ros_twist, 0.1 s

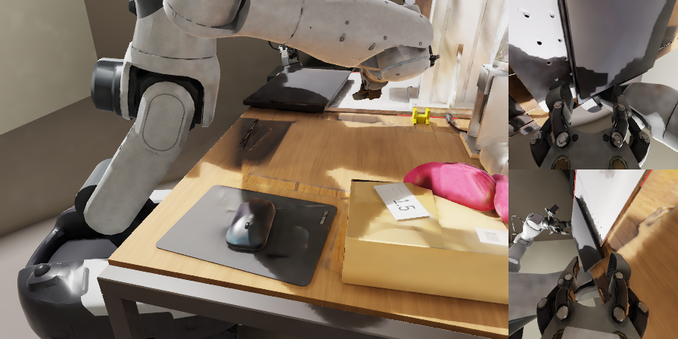R 382 -212 107, 9 88 -46, 17 -47 -87, 52. L 283 207 53, -1 -62 -78, -40 -72 57, 68. Camera 96 -1024 325, 4 89 -46, 100 -6 -4

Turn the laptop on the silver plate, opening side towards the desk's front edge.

right_twist: {linear: {x: 0.000, y: 0.000, z: 0.000}, angular: {x: -0.02, y: 0.00, z: 0.01}}
right_gripper: {position: 0.052}
left_twist: {linear: {x: -0.036, y: -0.020, z: -0.001}, angular: {x: -0.05, y: 0.01, z: 0.08}}
left_gripper: {position: 0.067}
